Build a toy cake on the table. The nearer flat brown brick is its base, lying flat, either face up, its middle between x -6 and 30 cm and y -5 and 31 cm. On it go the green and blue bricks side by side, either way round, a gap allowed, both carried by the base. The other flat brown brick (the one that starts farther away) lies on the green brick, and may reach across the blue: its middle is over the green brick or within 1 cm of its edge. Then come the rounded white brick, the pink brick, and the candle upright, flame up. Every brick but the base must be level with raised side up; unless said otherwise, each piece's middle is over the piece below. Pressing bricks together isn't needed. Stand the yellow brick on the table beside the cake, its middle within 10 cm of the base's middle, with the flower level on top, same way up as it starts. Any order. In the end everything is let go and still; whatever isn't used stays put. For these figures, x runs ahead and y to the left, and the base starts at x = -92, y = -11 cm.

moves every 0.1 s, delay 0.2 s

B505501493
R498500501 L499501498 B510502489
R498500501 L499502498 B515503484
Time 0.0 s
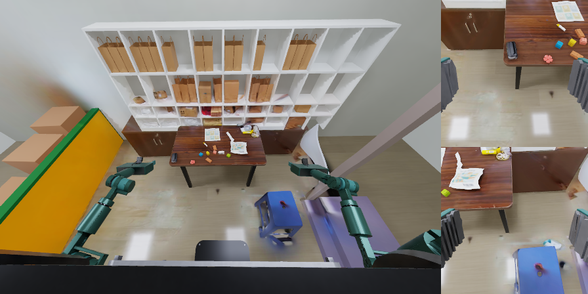C551 R619691377500567574600503497080e620642250 L384690379499566575600500501080e382641253 E500550

B518504481
B519505480
B518505480
B518505480
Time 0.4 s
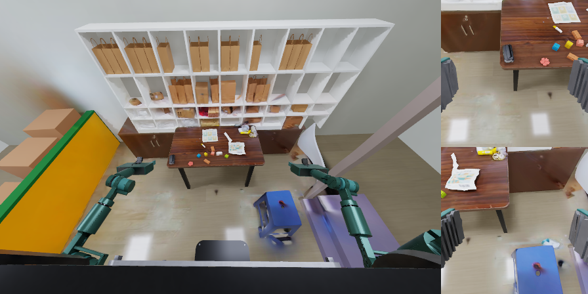C550 R622693375502567574600503496080e621643248 L387691381500566575600500499080e384642254 E500550

B518505480
B518505480
B519505480
B519505480
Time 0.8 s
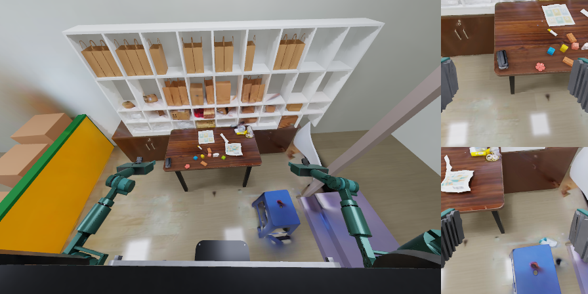C550 R617693374501567574600503496080e618643248 L382692378500566575600500500080e380643251 E500550

B519505480
B518506480
B518506480
B518506480
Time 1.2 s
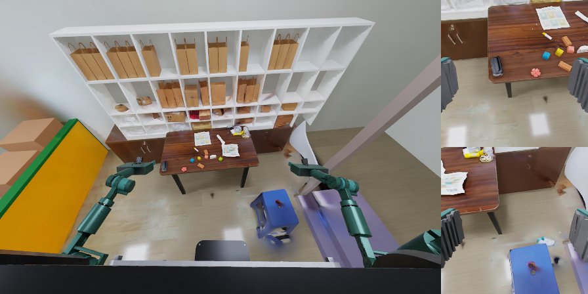C550 R618691375502567574600503495080e617641249 L383690382501566575600500499080e379641255 E500550

B518505480
B518505480
B518505480
B518505480
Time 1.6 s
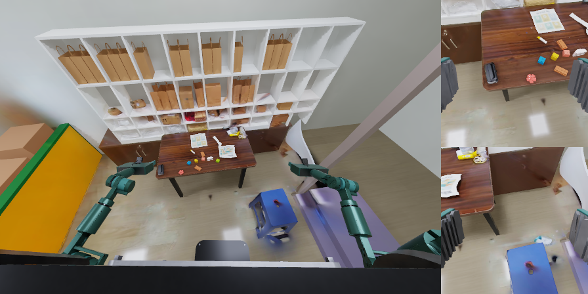C551 R618694376500567574600503498080e620644250 L383693377499566575600500501080e383644250 E500550

B518505480
B518505480
B518505480
B518505480
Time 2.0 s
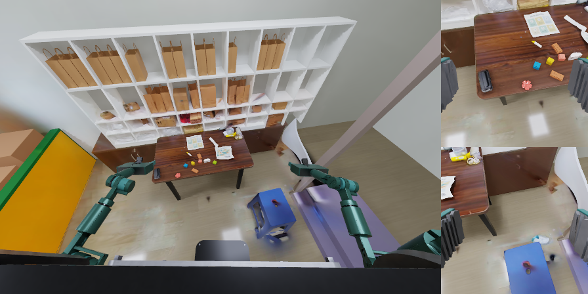C550 R618693374502567574600503495080e616643248 L382691381501566575600500499080e379642254 E500550

B519505480
B519505480
B519506480
B518506480
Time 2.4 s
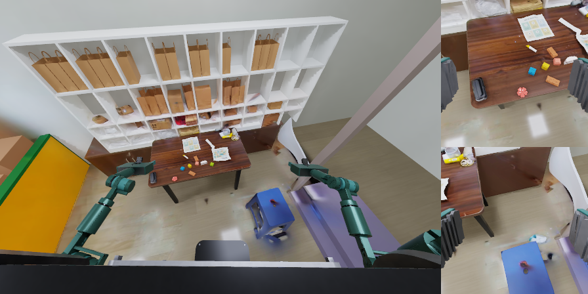C550 R618693371501567574600503496080e618643244 L383692376500566575600500500080e380643249 E500550

B518506480
B518505480
B518505480
B518505480
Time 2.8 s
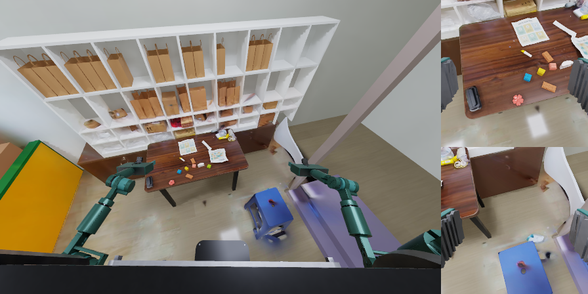C551 R618692373501567574600503496080e617642246 L383691379500566575600500499080e380642252 E500550

B518505480
B518505480
B518504480
B519504480
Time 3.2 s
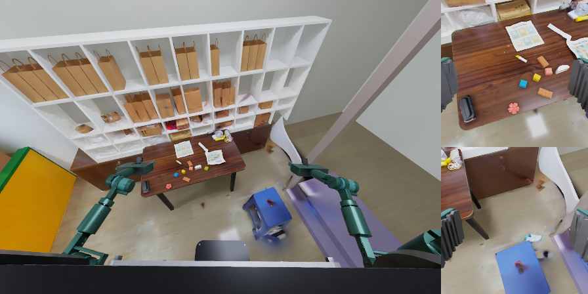C550 R618692376501567574600503496080e617643249 L383691380500566575600500500080e380642253 E500550

B519504480
B519504479
B519504480
B519503480
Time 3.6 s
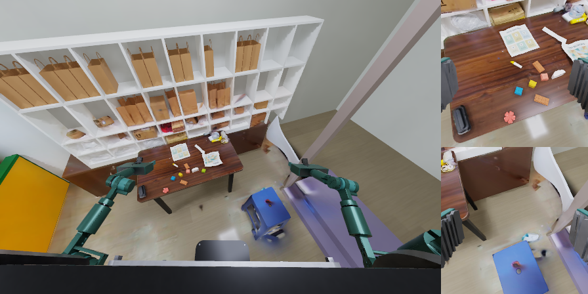C550 R619692377501567574600503496080e618642251 L383691383500566575600500499080e381642256 E500550

B518503480
B518503480
B518503480
B519503480
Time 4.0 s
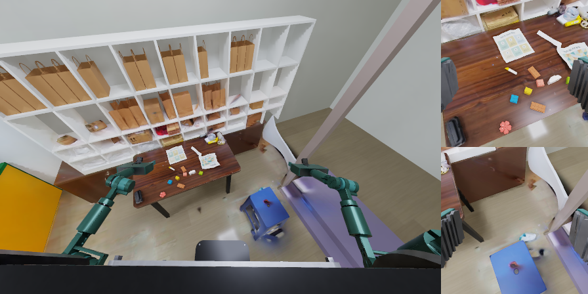C551 R618697369502567574600503495080e617647243 L383695377501566575600500499080e379646249 E500550

B519503480
B519504480
B519504480
B519504479
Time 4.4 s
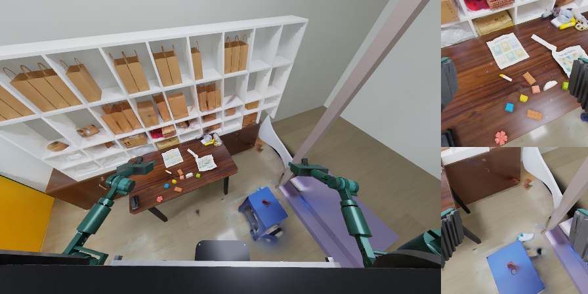C550 R620691376501567574600503497080e620642249 L385690380500566575600500500080e383641253 E500550

B519503480
B519503480
B519503480
B519503480
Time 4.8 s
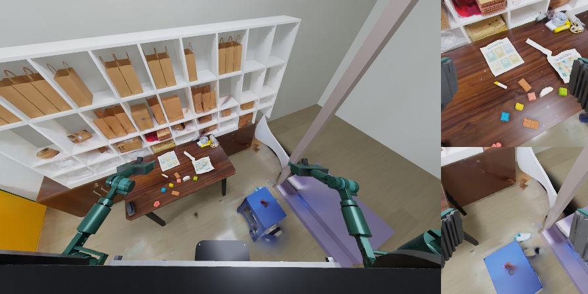C551 R619693372501567574600503496080e619643245 L384691377500566575600500499080e381642250 E500550

B519504480
B519504480
B519504480
B519503480
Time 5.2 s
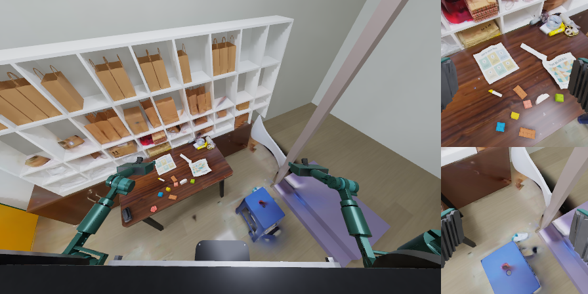C550 R617688370502567574600503495080e616639244 L382687377500566575600500499080e379638249 E500550

B519503480
B519503479
B518503480
B518504480
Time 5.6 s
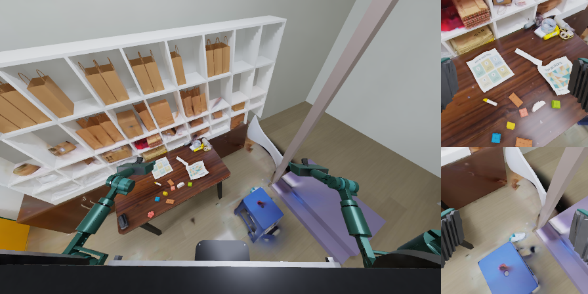C550 R618691372501567574600503496080e618641245 L383689378500566575600500500080e380640250 E500550

B518504480
B519504480
B519504480
B519503480
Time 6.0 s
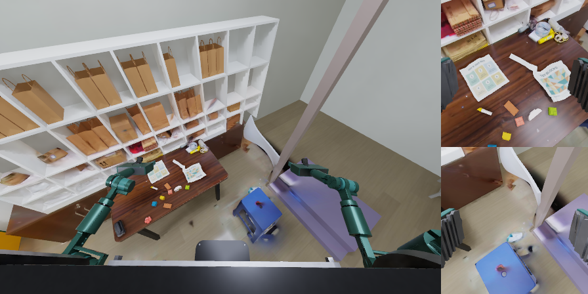C551 R619698376501567574600503496080e619649249 L384697381500566575600500500080e382648254 E500550

B519503480
B519503480
B519504480
B519504480
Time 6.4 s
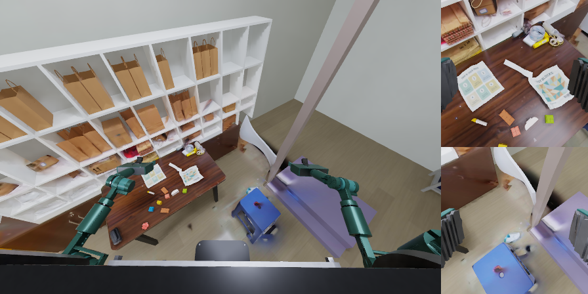C550 R622692372502567574600503495080e620642246 L387691380501566575600500499080e383642253 E500550

B519504480
B519503479
B519503480
B519503480
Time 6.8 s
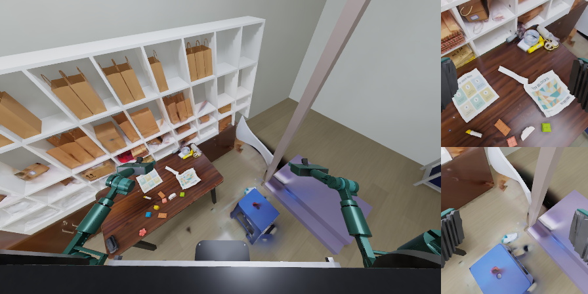C551 R615691375501567574600503496080e615641249 L380690379500566575600500500080e378641252 E500550

B519504480
B519504480
B519504480
B519504479
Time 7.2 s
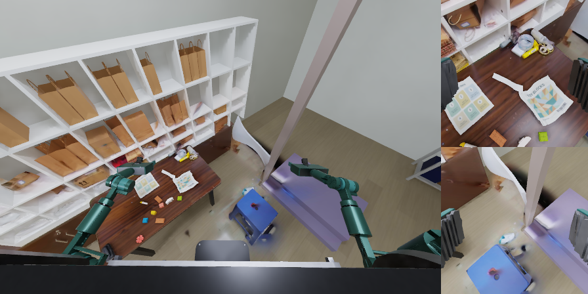C550 R619691374501567574600503497080e619641247 L383689378500566575600500500080e382640250 E500550

B519504480
B519504480
B519504480
B519503480
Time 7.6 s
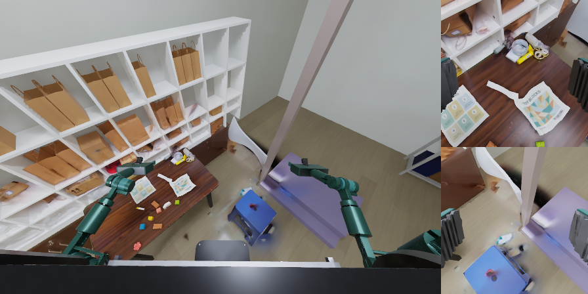C550 R620692374502567574600503496080e619642248 L385690380500566575600500499080e382641253 E500550

B514502485
B509501491
B505501495
hold
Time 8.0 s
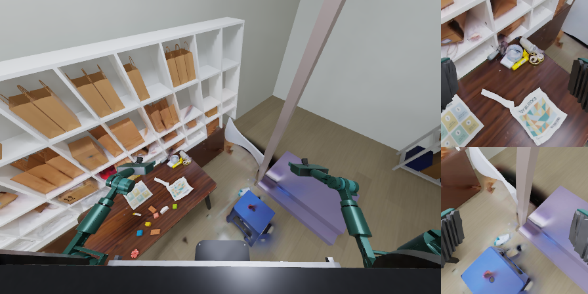C550 R617693375501567574600503497080e618643248 L382691379500566575600500500080e380642251 E500550

hold
hold
hold
R500503502502500500500 L499504496500497496472
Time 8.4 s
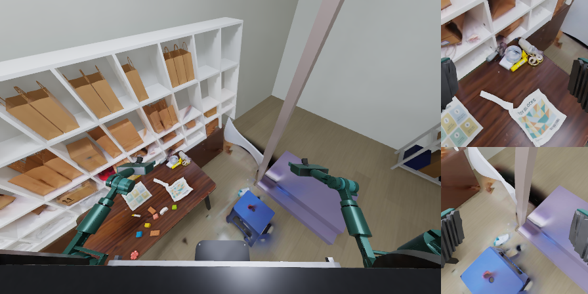C550 R617693375500567574600503497080e618643248 L382691378499566575600500501080e381642250 E500550

R500506504504500500500 L498508492500493492472
R499508504504500500500 L498510490500492491481
R499506503 L499508493500495494492
R500505503503500500500 L498507493499495494500
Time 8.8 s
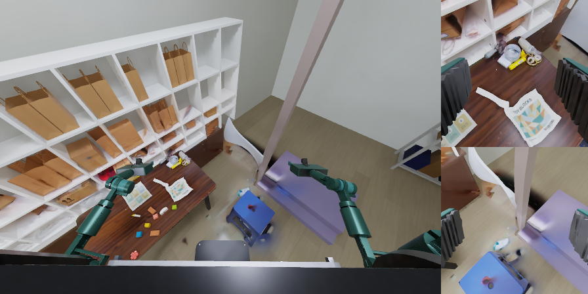C550 R617694377501563577600503497080e618643248 L381694375499566575599491508056e382643248 E500550

R500506505505500500500 L498509491499493492500
R499508505505500500500 L498511490500492491500
R500505503503500499500 L499507494500495494500
R500505503503500499500 L499507494500495494500
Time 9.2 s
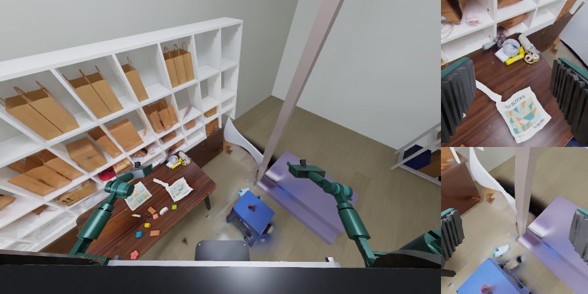C550 R617697379501558581600503497080e619643247 L380697372499566575596481518053e385643245 E500550

R499506504504500500500 L498508492500493492500
R500507505504500500500 L498509490500492491500
R500505504503500500500 L499507493500495494500
R499505503503499500500 L499508493500495494500
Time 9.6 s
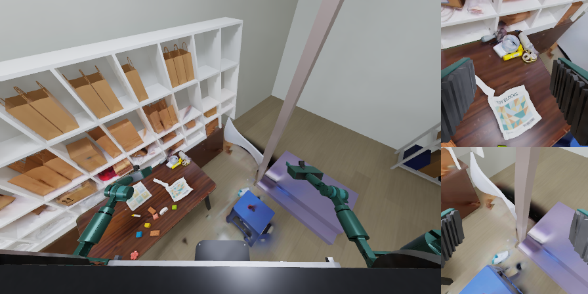C550 R617700380501555584600502497080e620642248 L379701368500566575592470527053e388643243 E500550

R499506504504500500500 L498509491500493492500
R500508505505500500500 L498511490499492491500
R500505504504500500500 L499507494499495494500
R501505504503500499500 L499507493500495493500
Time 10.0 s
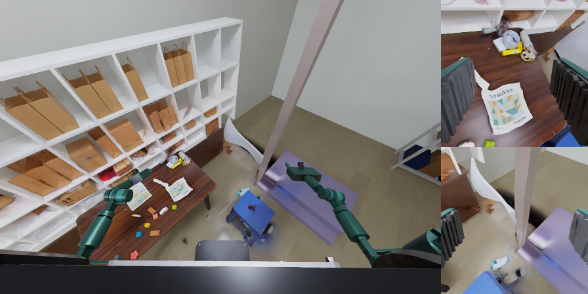C550 R616703381501550587600503498080e624642249 L378704365500567574585461535053e391643240 E500550

R499506505504500500500 L498509492500493491500
R499507505504500500500 L498511490500492491500
R500504504503500500500 L499507493500494494500
R499504504504500500500 L499507493500495494500
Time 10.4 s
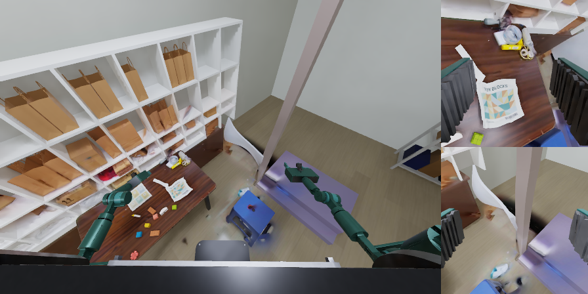C550 R616705383501545589600502497080e626641252 L377708362501567574576452543053e392643238 E500550

R500506505504500499500 L498509491500493492500e496499494
R500507505504499499500 L498510490499492491500e497499493
R499504504503499500500 L499507493499495494500
R499504504504500500500 L498507494500495494500
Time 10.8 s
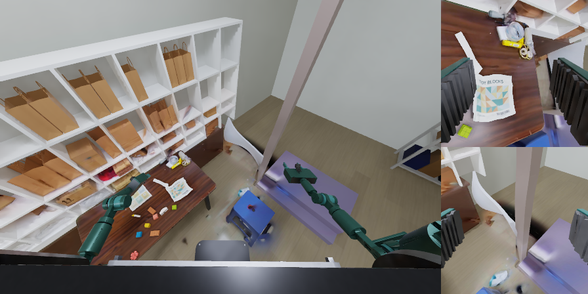C550 R616708385501540592600503498080e628640257 L377712358501568574566444550053e393643236 E500550

R499506505505500500500 L498509492500493492500
R499506507505500500500 L498510490500492491500
R500504504 L499507493500495494500
R499504504503500499500 L499507493500495494500
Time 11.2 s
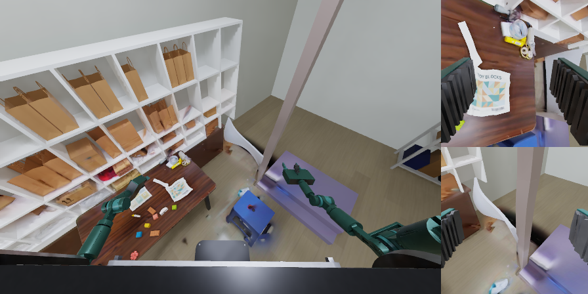C550 R616711386501534594600503498080e627639263 L376715355501567574554437556053e394643235 E500550

R499506505504500499500 L498509492500493492500
R498506506505499500500 L498511490500492491500
R498503504504499500500 L498506494500495494500e495499495
R498503505503500500500 L498506493500495494500e493499496
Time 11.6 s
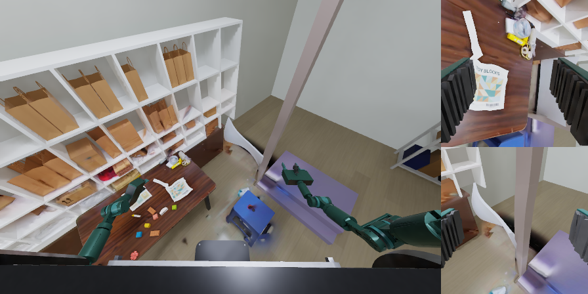C550 R616713388501529596600502498080e624637271 L375719352502567574541432561053e394643233 E500550

R498506505504500500500 L497509491500493492500
R497506506505500500500 L498511490499492491500
R498506504 L498507494500495494500
R499507505503500500500 L499509493500495494500
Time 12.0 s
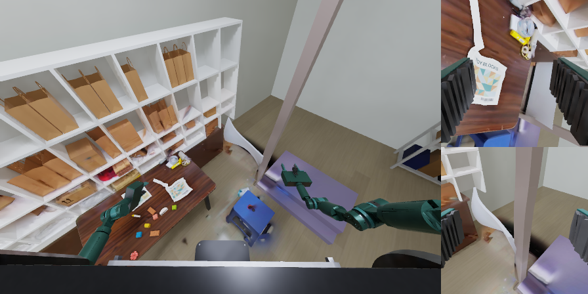C550 R615715390501523597600502499080e617636283 L374722349502567574527428564053e393644231 E500550

R499507505504500499500 L498510490499493492500
R499509504505500500500 L497512490500492491500
R500507503504500500500 L499510493500495494500
R500508504503500500500 L499510494500495494500e497515491
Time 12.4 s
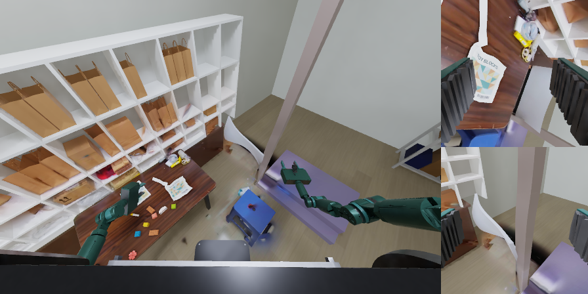C550 R617709390501518598600502498080e617633284 L375717343503567574513426566053e396641226 E500550

R500508504504500500500 L498510491500493492500e497517489
R499509504505500500500 L498512489499493492500
R500508503 L499510493499495494500
R500507503503500499500 L499510493500495494500
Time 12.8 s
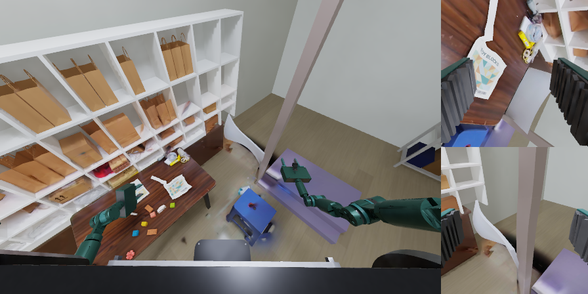C550 R622708393501512599600502498080e622637284 L380716341503567574499426567053e402643223 E500550

R499506505504500499500 L498510491500493492500
R499510505505500500500 L498513490500492491500e498520488
R499507503503499500500 L499509494500495494500e494512491
R500507504503500500500 L499509492500495494500
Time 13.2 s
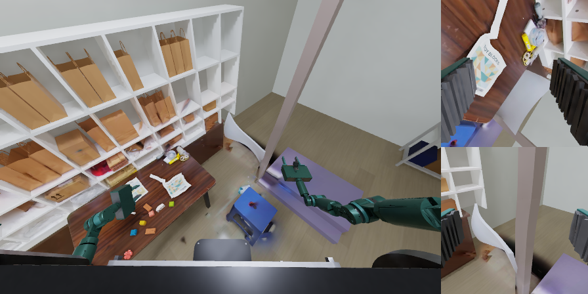C550 R613702397501506600600501499080e613635289 L370712340503567574483427566053e395641223 E500550

R500507505505500500500 L497509491500493492500
R499510505505500500500 L498513490499493491500
R499508503503500500500 L499510493499495494500
R499507503503500500500 L498509493500494494500e495514490
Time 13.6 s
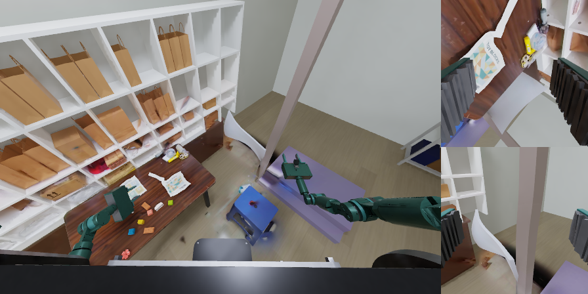C550 R615696399501502600600501499080e615633290 L371706336504567574469430564053e397638218 E500550

R500507504505500500500 L498510491500493492500e494518487
R500510505505500500500 L498513489500493492500
R499508504504500500500 L499510493500495494500
R499507504504500500500e499517502 L499510493499495493500e496514491
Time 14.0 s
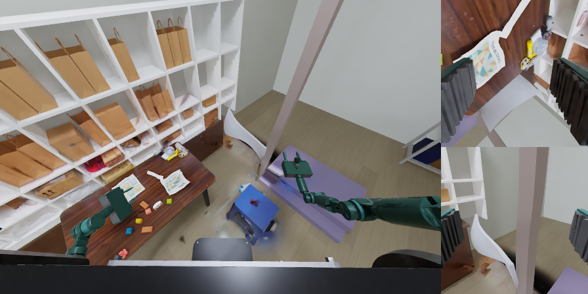C551 R617695399500496600600501500080e616636289 L372705331503566575456434560053e399640212 E500550

R499508504504500500500 L497510492500493492500e494515490
R499509504504500500500 L497513490500493492500
R500507503503500500500 L499510493500495494500
R500507504503500500500 L499509493500495494500
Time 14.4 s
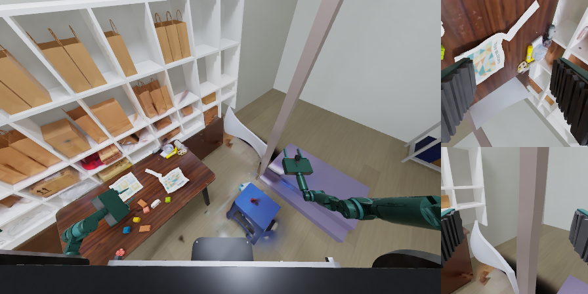C550 R616691394501490599600501499080e615638284 L371703324505566575444440556053e398641204 E500550

R499508505504500499500 L498510491500493492500
R499509505505500499500 L498513490499492491500e495519487
R499507503504500500500 L499509493499494494500e489510488
R499507504504500500500 L498509493500496495500
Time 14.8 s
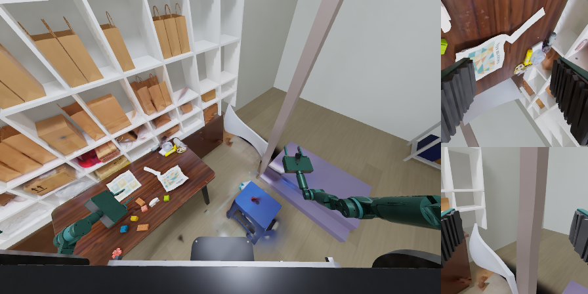C550 R613682399502485599600500498080e610634288 L367695326506566575431448551053e394635208 E500550

R499507505504500500500 L498509492500494492500
R500508504504500500500 L498511492500493492500
R500507503503500500500 L498510493500494494500
R500507503503500500500 L499509493500495494500e492510490
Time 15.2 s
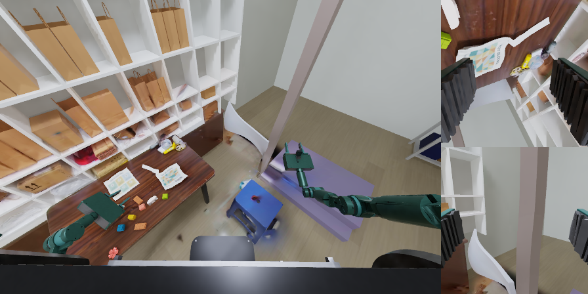C550 R615677398502479598600500498080e613634287 L368691319505565575423455544053e395634199 E500550

R499505503503500500500 L499507494500495494500e487509488
R499506503502500500500 L498508494499496496500
R500505503502499500500 L498507495500497496500
R500505502502500500500 L499507495500497496500
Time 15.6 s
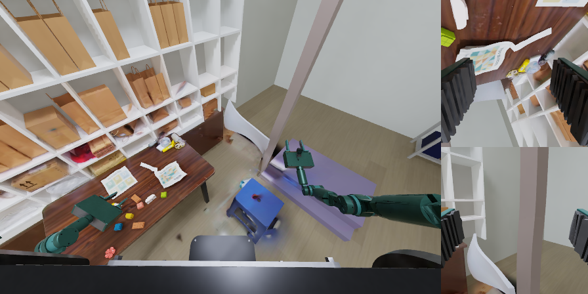C550 R615671402501475597600501499080e613633290 L368686319505565576416462538053e394631198 E500550

R500504502502500500500 L499506495500497496500e490506491
R499503502 L499504497500498497500e486500491
R499504501502500500500e496505507 L499504497500498498500
R499503501e496506507 L499504497500497498500
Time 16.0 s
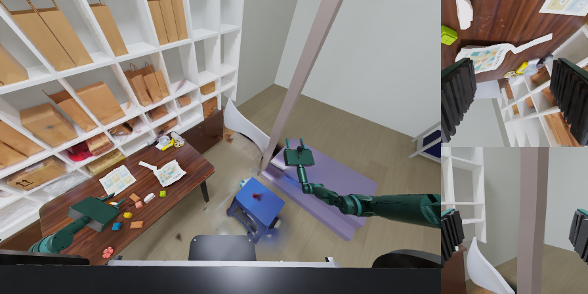C550 R613670406500472596600501500080e613634292 L367686316505565576412467534053e393631195 E500550

R502504502 L499505497500498498500e491503493
R500503502502500500500 L499503497500498497500e486502492
R499503502 L499504496500498498500
R500504502501500499500 L499505497500498498500
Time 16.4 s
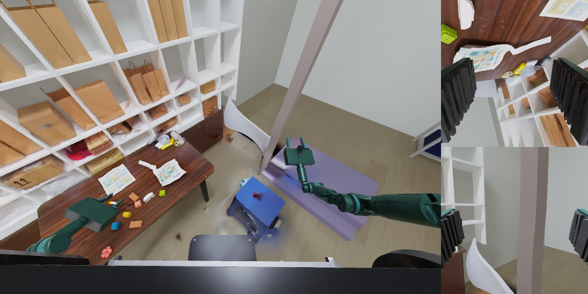C551 R612667405501469595600501499080e610633292 L365683317505565576410471531053e387629195 E500550

R500502502502500499500 L499504497500497497500e491504495
R500504501 L499504497500497497500e489503493
R500504501501500500500 L499504496499498498500
R499503502502500500500 L500504497500498497500
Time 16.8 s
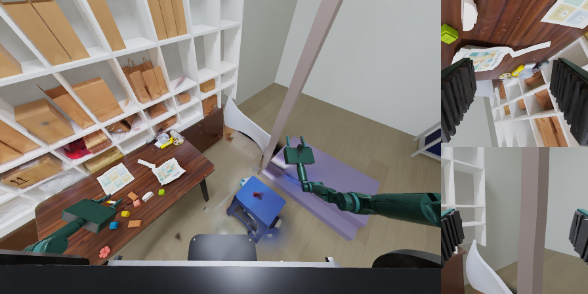C550 R614664404501468595600500499080e612631292 L366680314505565576407474528053e387625191 E500550

R500503501 L500504498e492500495
L500502499e492498497
hold
hold
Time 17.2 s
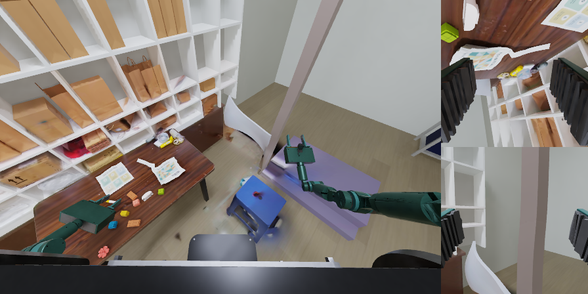C551 R616663403501467594600500499080e613631291 L367679312505564576406477526053e386624188 E500550

hold
Le500501501
L499502500500501501500e500501501
L499503500500503504500e499501501
L500503500499505506500e498501500
L500504499499506507500e498501501
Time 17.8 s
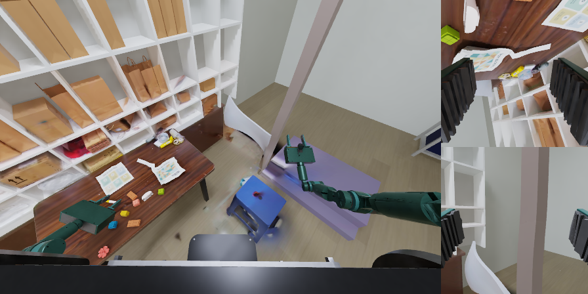C551 R616663403501467594600500499080e613631291 L367680312505565576408474528053e385624188 E500550

L499506499500508509500e498500500
L499507499500509511500e497500500
L500507499500510512500e496500500
L500508499500512513500e496500501
